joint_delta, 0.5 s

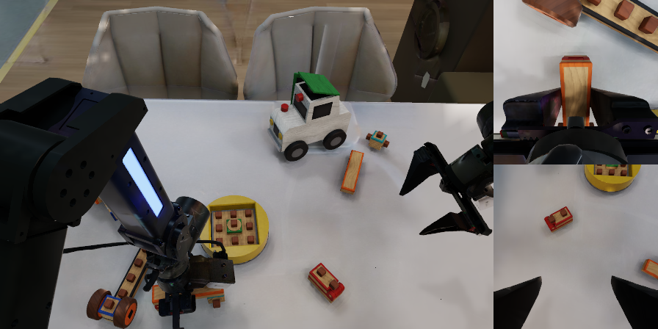R joints -23 117 70 -53 -27 62, 313 -294 175, -1 50 -87, 100 3 0, 77. L joints -29 134 53 -8 -2 62, 271 121 20, 1 1 -100, 100 3 1, 31. Camera 5 27 702, 64 -7 -76, -11 -99 0

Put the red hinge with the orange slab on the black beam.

R500500500500500500501 L512407497408501394469
